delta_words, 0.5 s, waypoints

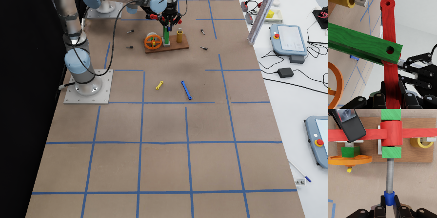R 29 817 1023, 0 100 -4, 99 1 17, 15. L -35 808 1117, 58 14 -80, 33 -94 7, 20. Camera 1018, 0 86 51, 100 0 0

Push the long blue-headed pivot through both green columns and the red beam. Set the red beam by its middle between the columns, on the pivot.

R right 1 near 5 tipaway 0 close 15 L left 1 tipaway 0 close 20
